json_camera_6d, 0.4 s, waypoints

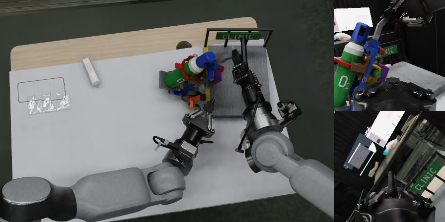R 178 -156 1186, -23 -85 47, 55 28 79, 15. L 132 -36 1278, 46 -73 50, 86 51 -3, 0. Camera 1270, 0 -35 -94
{"right": {"position": [0.178, -0.156, 1.186], "rotation": [0.803, -0.438, -0.404, 0.549, 0.283, 0.786], "gripper": 0.015}, "left": {"position": [0.132, -0.036, 1.278], "rotation": [0.230, -0.442, -0.867, 0.857, 0.514, -0.035], "gripper": 0.000}}

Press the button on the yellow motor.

{"right": {"position": [0.199, -0.153, 1.192], "rotation": [0.844, -0.407, -0.349, 0.485, 0.303, 0.820], "gripper": 0.008}, "left": {"position": [0.132, -0.037, 1.278], "rotation": [0.229, -0.442, -0.867, 0.858, 0.512, -0.035], "gripper": 0.000}}
